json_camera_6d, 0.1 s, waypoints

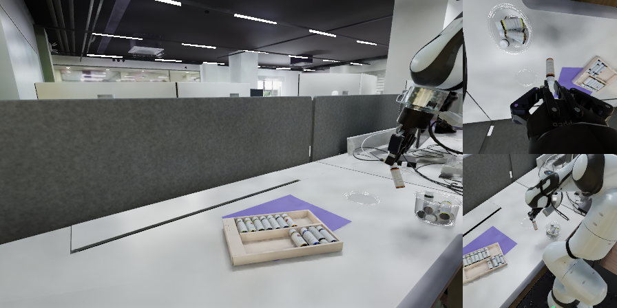R 501 22 709, -23 91 35, -80 3 -60, 21. Camera 383, -3 -97 -23
{"arm": {"position": [0.501, 0.022, 0.709], "rotation": [0.554, 0.415, -0.722, -0.801, 0.028, -0.598], "gripper": 0.021}}

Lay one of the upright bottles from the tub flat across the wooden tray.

{"arm": {"position": [0.459, 0.031, 0.712], "rotation": [0.516, 0.274, -0.812, -0.845, 0.004, -0.535], "gripper": 0.000}}
